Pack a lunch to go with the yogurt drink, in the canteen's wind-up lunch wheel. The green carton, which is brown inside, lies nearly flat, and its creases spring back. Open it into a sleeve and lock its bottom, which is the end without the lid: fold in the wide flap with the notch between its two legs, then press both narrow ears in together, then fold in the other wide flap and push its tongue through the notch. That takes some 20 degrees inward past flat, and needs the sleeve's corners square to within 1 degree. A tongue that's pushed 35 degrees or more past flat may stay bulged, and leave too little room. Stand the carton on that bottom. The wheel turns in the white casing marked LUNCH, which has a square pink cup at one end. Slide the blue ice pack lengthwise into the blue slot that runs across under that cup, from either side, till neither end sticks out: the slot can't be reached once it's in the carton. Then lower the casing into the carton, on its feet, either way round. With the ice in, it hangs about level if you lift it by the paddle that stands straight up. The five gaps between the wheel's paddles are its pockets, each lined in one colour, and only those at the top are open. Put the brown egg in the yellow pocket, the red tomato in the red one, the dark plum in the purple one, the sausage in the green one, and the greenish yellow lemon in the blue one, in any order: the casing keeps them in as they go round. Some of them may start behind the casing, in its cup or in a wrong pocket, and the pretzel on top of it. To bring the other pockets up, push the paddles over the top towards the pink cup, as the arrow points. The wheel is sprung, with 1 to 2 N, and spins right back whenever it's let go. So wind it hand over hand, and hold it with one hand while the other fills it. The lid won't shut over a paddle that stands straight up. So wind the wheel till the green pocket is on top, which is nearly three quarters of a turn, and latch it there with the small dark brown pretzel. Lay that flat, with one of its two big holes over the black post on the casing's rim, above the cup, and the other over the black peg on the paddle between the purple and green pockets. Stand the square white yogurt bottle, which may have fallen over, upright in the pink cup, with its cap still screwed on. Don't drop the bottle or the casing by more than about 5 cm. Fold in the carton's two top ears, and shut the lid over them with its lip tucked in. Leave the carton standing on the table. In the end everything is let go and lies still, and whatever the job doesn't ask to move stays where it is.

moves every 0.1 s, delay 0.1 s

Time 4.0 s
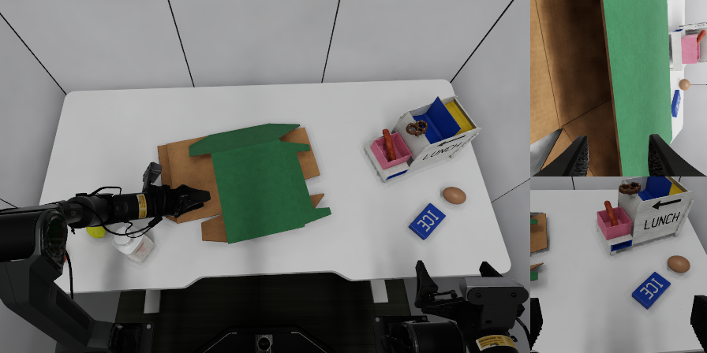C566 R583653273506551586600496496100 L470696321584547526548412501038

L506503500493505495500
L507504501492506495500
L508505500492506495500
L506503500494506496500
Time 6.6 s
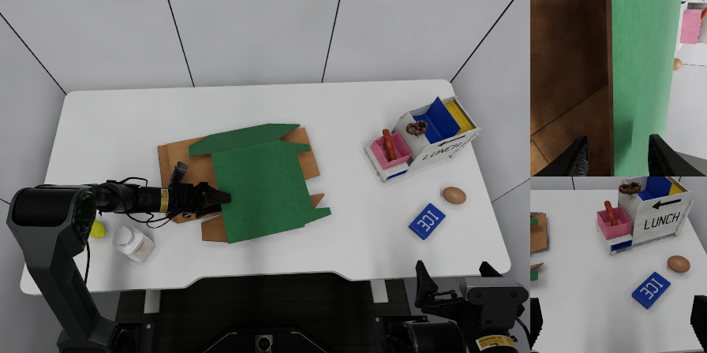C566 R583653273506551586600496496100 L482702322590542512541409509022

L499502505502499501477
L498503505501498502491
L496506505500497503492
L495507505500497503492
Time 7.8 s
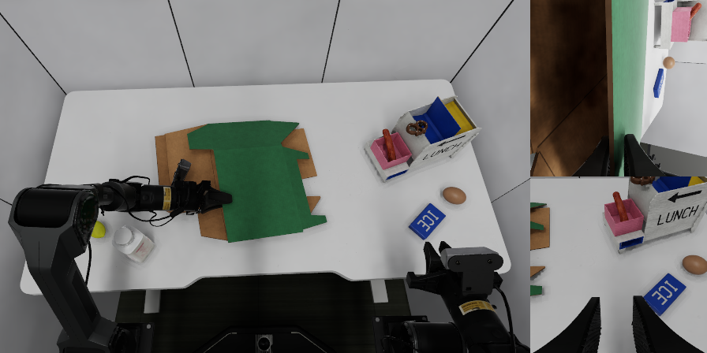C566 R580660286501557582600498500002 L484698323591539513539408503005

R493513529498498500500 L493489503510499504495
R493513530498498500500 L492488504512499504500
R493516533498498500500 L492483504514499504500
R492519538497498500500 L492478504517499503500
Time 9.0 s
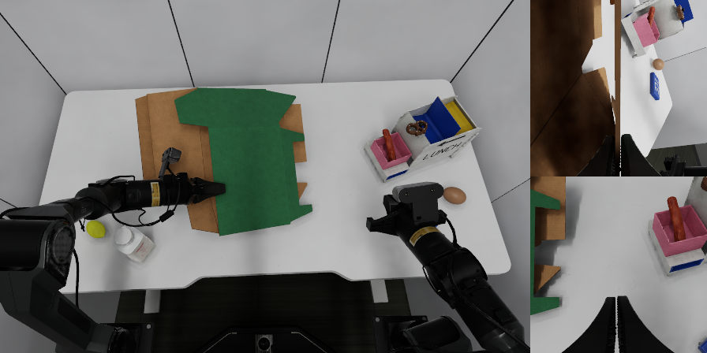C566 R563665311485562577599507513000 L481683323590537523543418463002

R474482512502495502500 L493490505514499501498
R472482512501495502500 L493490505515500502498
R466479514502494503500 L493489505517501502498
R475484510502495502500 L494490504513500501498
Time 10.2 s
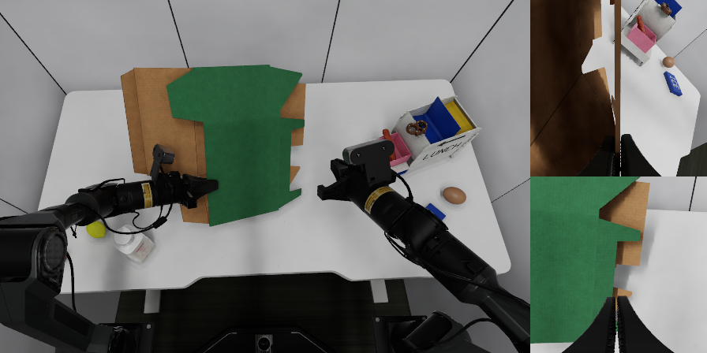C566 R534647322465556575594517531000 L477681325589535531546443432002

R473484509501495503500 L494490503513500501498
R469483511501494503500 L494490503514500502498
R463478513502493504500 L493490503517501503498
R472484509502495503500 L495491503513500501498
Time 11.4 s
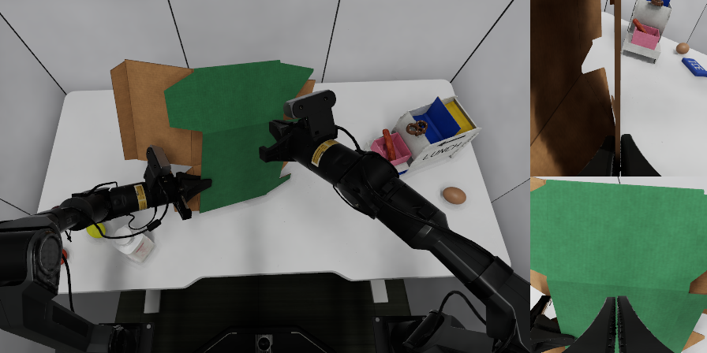C566 R504630333446547570584527547000 L473680326587533537545479413002

R473484508502494502500 L495492502513500502498
R468482509501494503500 L494492503514500502498
R465480510502493504500 L493492503515500502498
R472484507501494503500 L494492503512500502498
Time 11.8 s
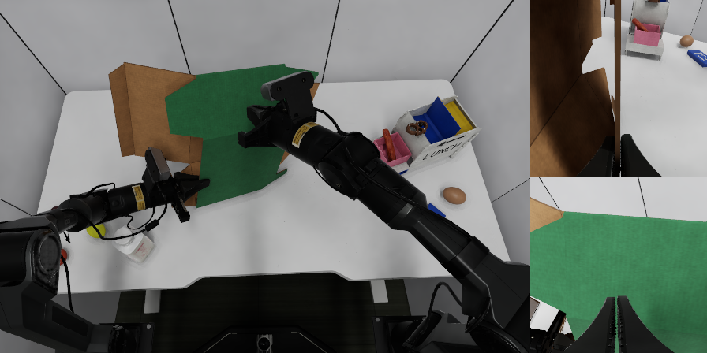C566 R495625336440544567580529553000 L472680327587531539543493410002

R476487506501495502500 L496492502508499500498
R479488505501496502500 L497493501504499499498
R480488505502496502500 L498493501503498498498
R482490504502496501500 L498493501502498498498
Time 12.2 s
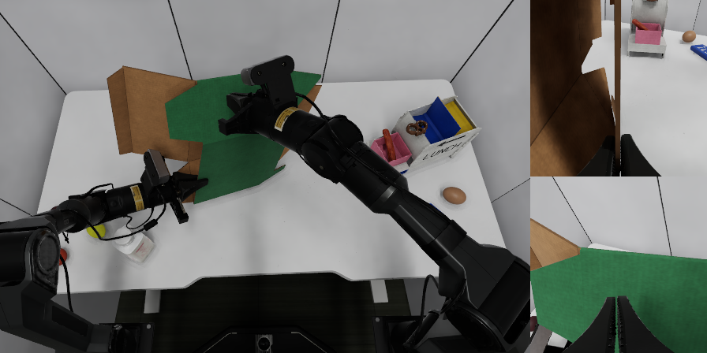C566 R488621339436541565577531556000 L472680327586531540542498409002

R485491503501496501500 L498493501502498498498
R488493502501497501500 L498492502502499498498
R489494501 L498493501502499498498
R490494501 L498493502502498498498
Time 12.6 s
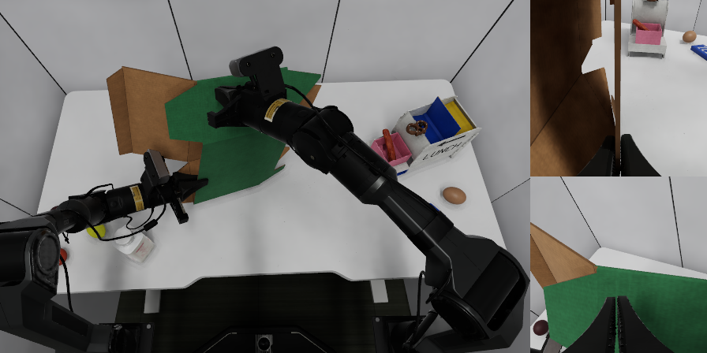C566 R484619340433540563574532558000 L472680327586531540543498410002

R490494501501498500500 L498493502502498498498
R491494501 L498493502502498498498
R493496501 L498493501502499498498
R495497500 L498493501502499499498
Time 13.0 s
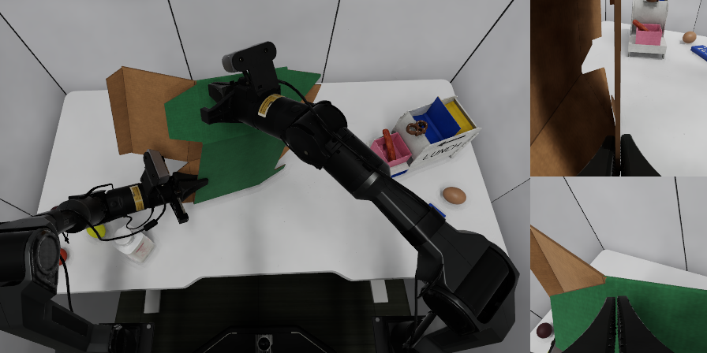C566 R481618341433539562574532559000 L472679327586531540543498410002

R497498499 L498493501502498499498
R497498499 L498493502502498498498
R498498499 L498493501
R498498499 L498493501
R498498499 L498494501
R498498499 L498493502
R498498499 L498493502
R498498499 L498493502
R498498499 L498493502
R498499499 L498493502
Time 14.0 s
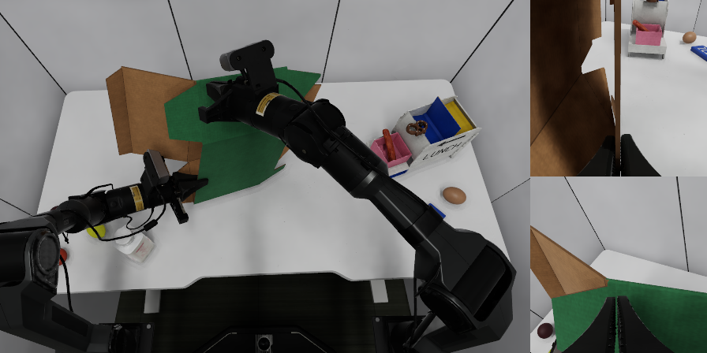C566 R481617341432539562574532559000 L472679327586531540543498410002

L498493502
L498494501
L499496500
L499498500
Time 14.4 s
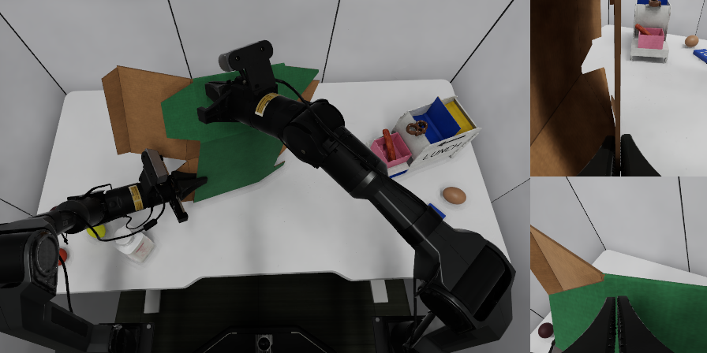C566 R481617340432539562573532560000 L471678327586529542544498410002

hold
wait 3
R500509509
R501519518
R497527519499499500500 L502496498506503502498
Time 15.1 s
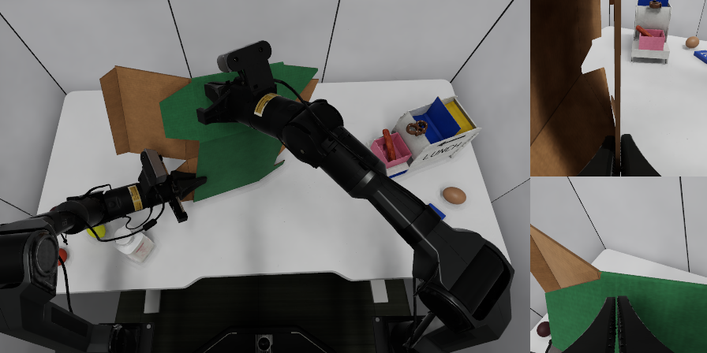C566 R480619341432540561573531561000 L471678327586529542544499410002

R496532518498500499500 L505492497512505504498
R494535513497501497500 L506490497516507504498
R494539510495501496500 L507488496519508505498
R495540508493501494500 L507488496518507504498
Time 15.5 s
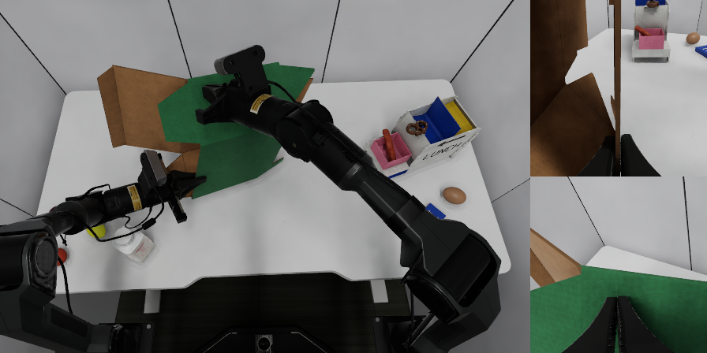C566 R478627345431541560573532561000 L471677327586528542541510409002

R496539506493501492500 L506488497517507504498
R497536503492501492500 L506490497515506503498
R497534500492501491500 L506490498514506503498
R498534498492501491500 L506490498514505503498
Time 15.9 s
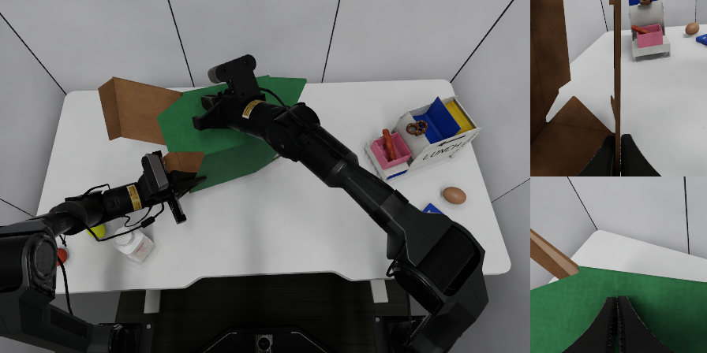C566 R476636346434549557575531559000 L471676328586528543537522410002

R498534497492501491500 L505491498514505503498
R499536495492501491500 L505491499514505503498
R499538494492501491500 L505491498514505503498
R500538492492501491500 L505492498513505503498
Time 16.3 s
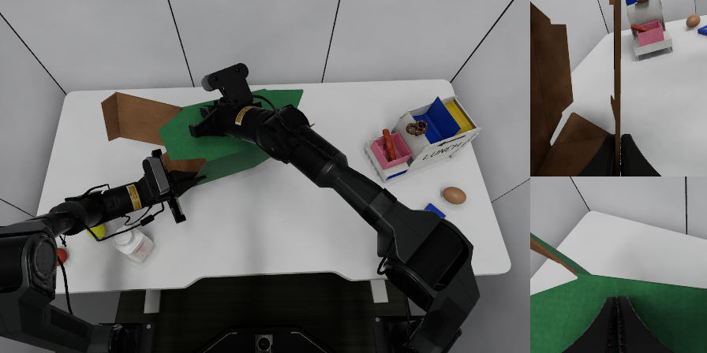C566 R474642345438556555577529557000 L471676328586527543534533412002

R500537491493501491500 L505492498512505503498
R501535491493501492500 L505491499511504502498
R502534491493500493500 L504491499509504501498
R502533492494500494500 L504492499508503501498
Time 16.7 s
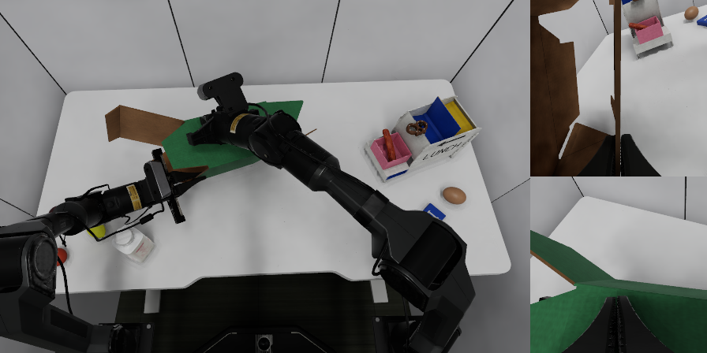C566 R474647343441561553578528555000 L471676328586527543531541414002

R503531492494500494500 L504492499507503500498
R503530492495500494500 L504492499507503500498
R503528493495501494500 L504491500507503500498
R503527493495501495500 L504491500506503500498
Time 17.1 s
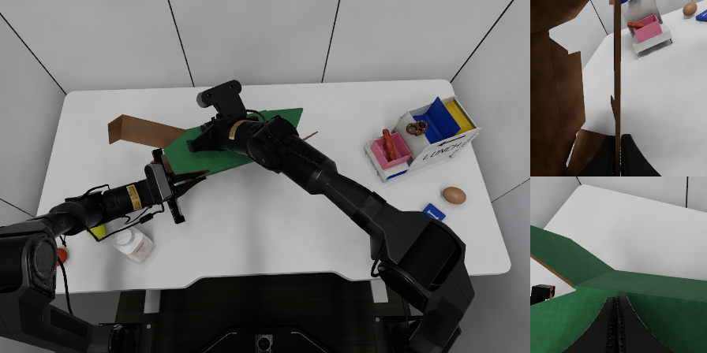C566 R474651341442564551579527555000 L471676328586527543529544415002

R503524494496501495500 L504491500505502499498
R503523495496500496500 L504491500505502499498
R503520497497500496500 L504491500504502499498
R503519497497500496500 L504491500504502498498
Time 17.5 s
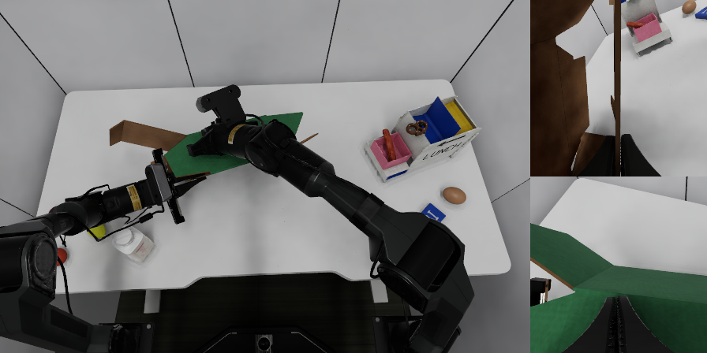C566 R474652340443565551579527554000 L471676328586527543528546416002

R503518497497500496500 L504491500503502498498
R503518497497500496500 L504491500503502498498
R503518497497500496500 L504491500503502498498
R503518497497500496500 L504491500503502498498
R503518497497500496500 L504491500503502498498
R503516498497500497500 L504491500503502498498
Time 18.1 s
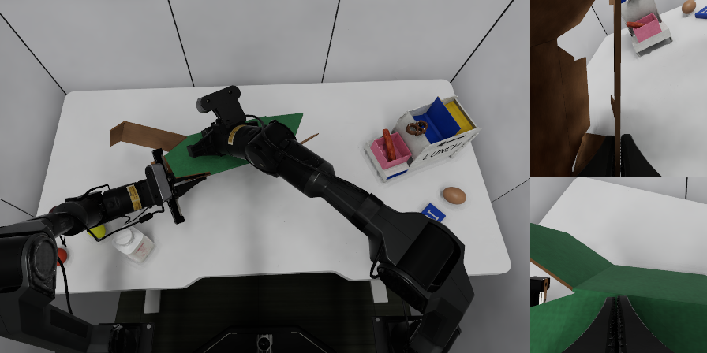C566 R474654340443565550579527554000 L471676328586527543528546416002

R503513499498500497500 L503492500503502498498
R502508500 L503493500503501499498
R502507500 L503493500
R502507500 L503493500
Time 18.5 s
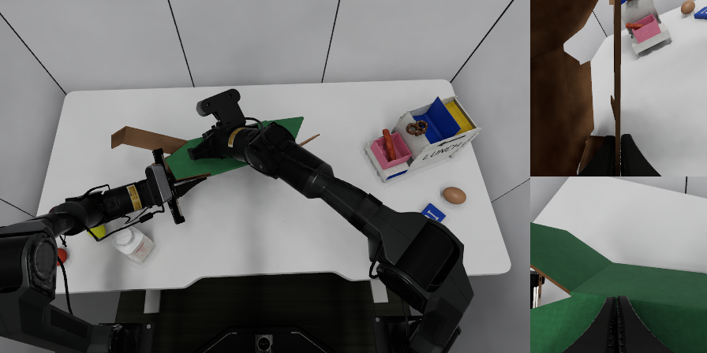C566 R474655339444566550580526554000 L471676328586527543527548416002

R502507500 L502494501
R502507500 L502494501
R502506500 L502494501
R502507500 L502494501
R502507500 L502494501
R502507500 L502494501
R502507500 L502494501
R502506500 L502495501
R502506500 L501496501
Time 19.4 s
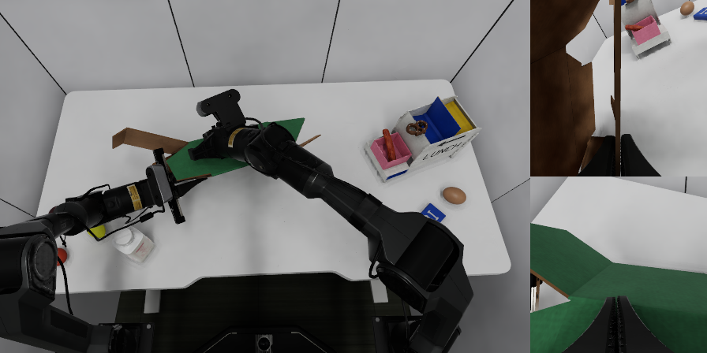C566 R474655339444567550580526554000 L472675328586526543527548417002

R502505500 L501496500
R501505500 L500497500
R501504500 L500497500
R501504500 L500497500
R502504500 L500497500
R506490498 L500498500
R511476497 L500498501
R514463496 L500498500
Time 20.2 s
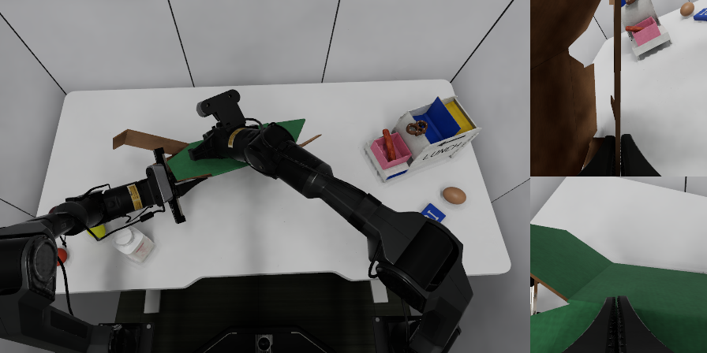C566 R475655339445568549580526554000 L472675327587526542526549417002

R518452496500500501500 L499498501
R521445496500500504500 L497502502
R520443497501500506500 L496506502497498500498
R528450498500500510500 L495509502492498500498
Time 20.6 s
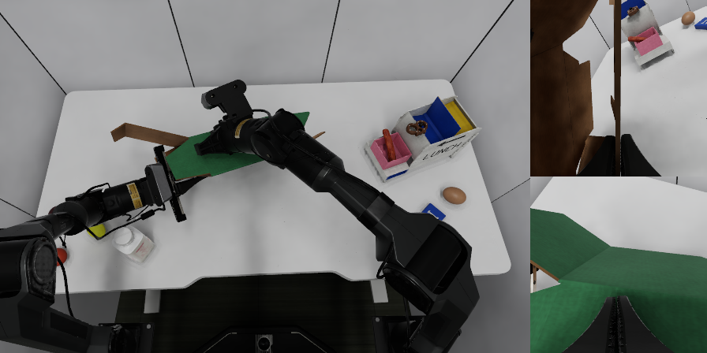C566 R481647338448572546581525553000 L473672328588522542527551418002

R535458498499500514500 L494510502487497498498
R540464499498500515500 L494511502484497498498
R541473500498499516500 L494514500482497498498
R541478501498499516500 L493516499481497499498
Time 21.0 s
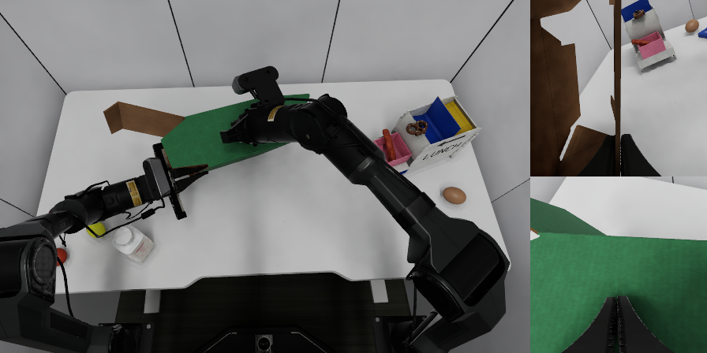C566 R493641337440569541578537551000 L473671328588522542531540414002

R540480501499499516500 L492518499482497499498
R540483502499500516500 L492520500483497500498
R540486502499500515500 L493522500483497500498
R540488501499499515500 L493524499483497500498
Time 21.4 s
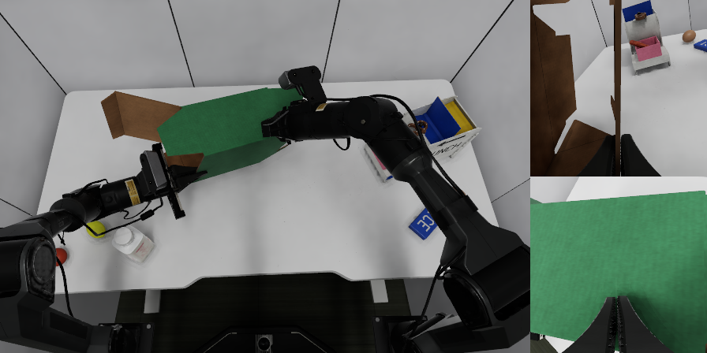C566 R507642338431563536571551548000 L472671328589523540534527410002

R538492500499499514500 L493528498484497501498
R537496500499499514500 L494530498485497501498
R535497500499499514500 L494532497486498502498
R530504501499499514500 L495534495487498502498
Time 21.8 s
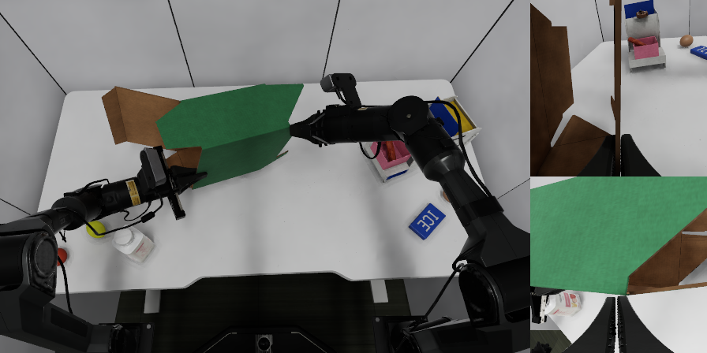C566 R521648338423556531564563544000 L472674328589525539536516408002

R524511502499499514500 L496536494487498502498
R519517504499499514500 L496536492487498503498
R516521505499500513500 L496535492488497503498
R513518506499500512500 L496533493489497503498
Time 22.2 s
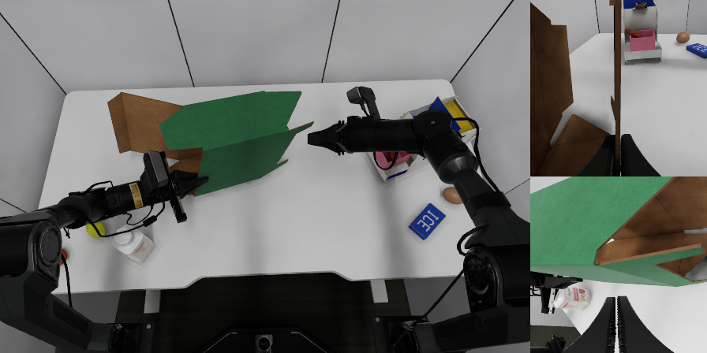C566 R528657338416548526554574540000 L472679327589527538537508407002

R510514506500500510500 L496532494490497503498
R508508506501501509500 L496530494491498504498
R506503506502501507500 L497529494492499504498
R504496506503501505500 L497530493492499505498
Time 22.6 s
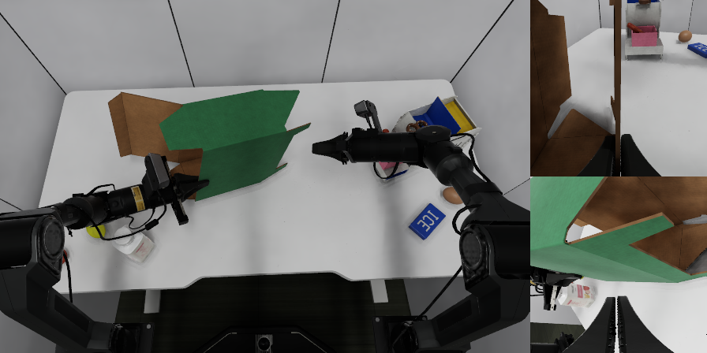C566 R531666338412542523548580536000 L472682327588527538539504408002

R503491505504501503500 L497532493491499506498
R502488505504501502500 L497533492491499507498
R502487505504501502500 L496531492492499507498
R502487505503502502500 L495532493492499508498
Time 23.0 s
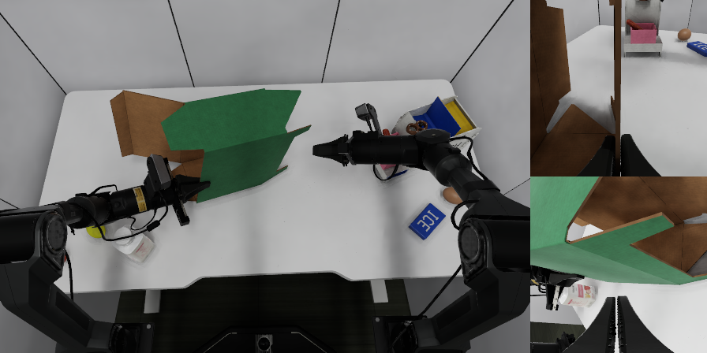C566 R531667338412541523547581536000 L472684327588527538538503408002

R502487505504502502500 L495535493492499509498
R502487505504502502500 L495538493491499510498
R502487505504502502500 L495539493491499510498
R502487506504502502500 L494538493491499510498
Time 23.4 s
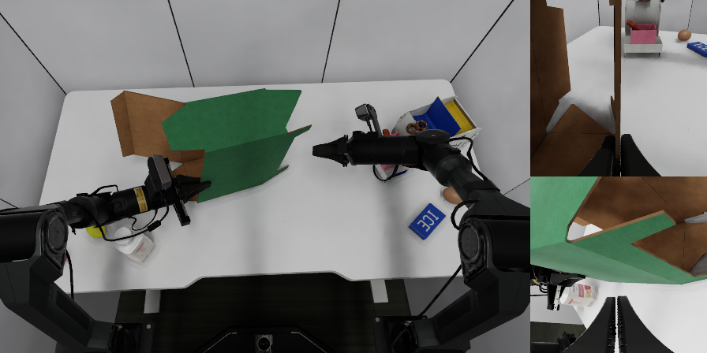C566 R531667338411541523546581536000 L473684327589527538539503408002

R502487506504502502500 L493538493491499510498
R502487506504502502500 L493537492491499511498
R502487506504502502500 L493537492491499511498
R502487506504502502500 L493537492491499511498
R502487505504501501500 L493537492491499511498
R502487505503501501500 L493537492491499511498
R502487506503502502500 L493537492491499511498
R502487506504502502500 L493535493491499510498
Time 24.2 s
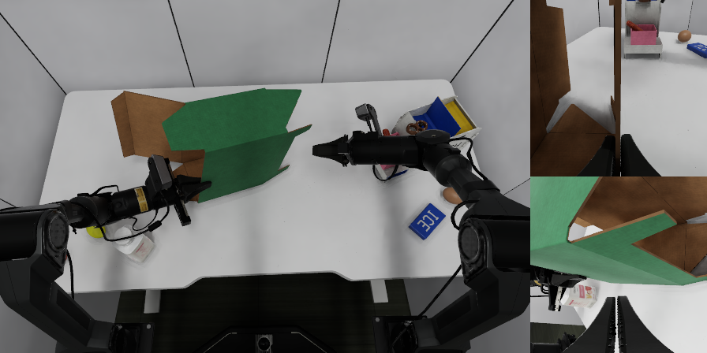C566 R531667338411540523546581536000 L473684327589526538539503408002

R502487505504501501500 L493533494492498510498
R502487505504501501500 L493532494492498510498
R502487505504501501500 L493532494492498510498
R502487505504501501500 L493532494492499510498
R502487506504501501500 L493532494492499510498
R502487506504501501500 L493532494492499510498
R502487505504501501500 L493532494492498510498
R502487505504501501500 L493532494492498510498
R502487505504501501500 L493532494492498510498
R502487506504501501500 L493532494492499510498
R502487506504501501500 L493532494492499510498
R502488505504501501500 L493532494492499510498
R502488505503501501500 L493532494492498510498
R502488505503501501500 L493532494492498510498
R502488505503501501500 L493532494492498510498
R502488505504501501500 L493532494492499510498
R502488505504501501509 L493533494492499510509
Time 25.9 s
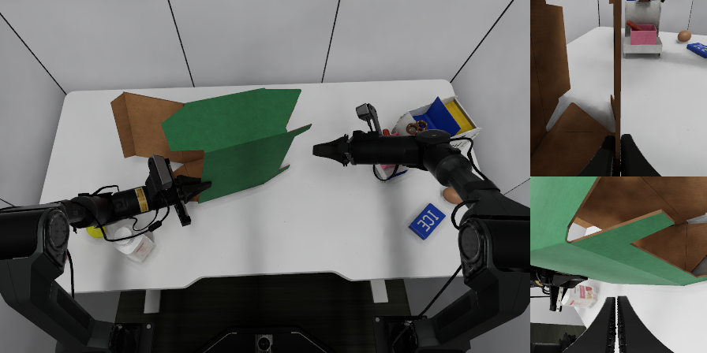C566 R531666338411540523546581536000 L473684327589526538539502408002

R501490504503501501500 L493533494491498509500
R494490508504501501500 L493532494491498509500
R489489512505501502500 L495521494494499506500
R487490514505502502500 L497513496496499503500
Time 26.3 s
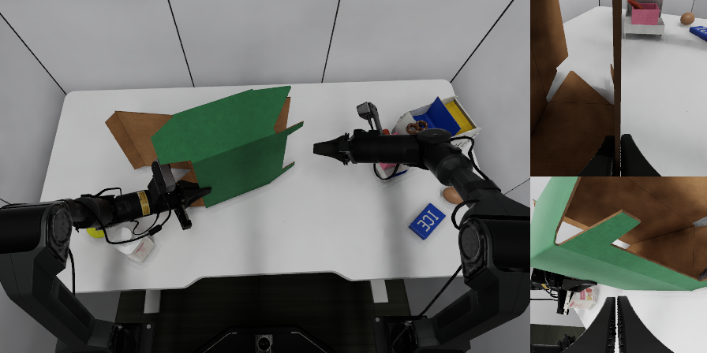C566 R530665339411539524545581537000 L472691326587533537540499408002

R490493512504502501500 L497512496496499503500
R492494512503502500500 L497512496497499503500
R493494512503502500500 L497511497497499503500
R492494512503502500500 L497510497497499503500
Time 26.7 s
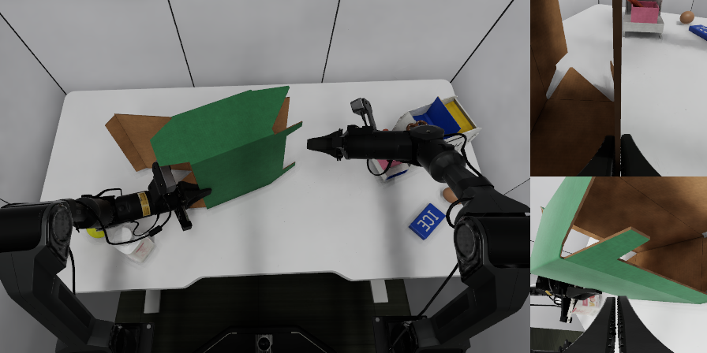C566 R527664341411538524545581539000 L472692326587534537540498408002

R492495511503503501500 L497510498497499503500
R492495511503503501500 L497510498497499503500
R492495512503503501500 L497510498497499502500
R494494510503502500500 L497509498497499502500
